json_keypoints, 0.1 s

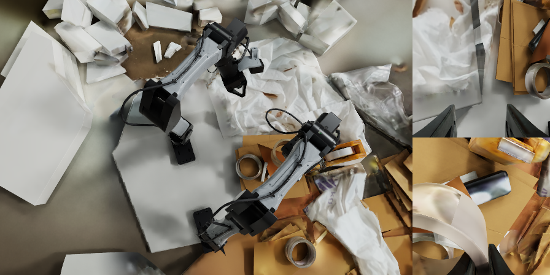R 333 -40 203, 5 -15 -99, 34 -93 15, 11. L 242 242 227, 33 -44 -84, -9 -90 43, 41. Camera 20 -84 1113, 7 22 -97, 95 -30 0
{"right": {"points": [326.7, -22.3, 321.3, 327.4, -25.3, 200.3, 338.1, -54.5, 205.2]}, "left": {"points": [202.5, 294.6, 327.2, 239.6, 214.8, 240.1, 245.2, 269.6, 213.7]}}

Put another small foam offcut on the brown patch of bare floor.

{"right": {"points": [326.8, -21.0, 326.2, 328.7, -27.6, 205.8, 337.1, -50.5, 209.7]}, "left": {"points": [198.9, 286.1, 334.6, 238.4, 203.9, 250.8, 248.3, 258.8, 224.3]}}
